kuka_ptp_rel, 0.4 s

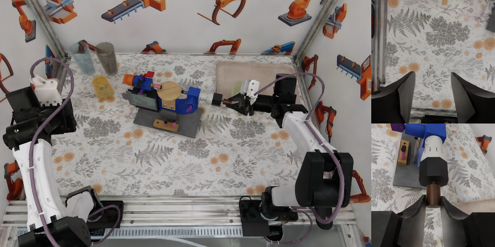R joints -1 79 51 -11 -66 -55, 337 -171 205, 34 91 -26, 92 -26 30, 20. L joints 23 54 61 -53 12 14, 237 376 234, 71 6 -71, 9 -100 0, 52. Camera -172 7 954, 49 -2 -87, -1 -100 2

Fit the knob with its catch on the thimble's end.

R: PTP_REL {A1 0.70, A2 -0.04, A3 -0.22, A4 1.07, A5 0.52, A6 0.90}
R: GRIP(0.0)
L: GRIP(52.3)
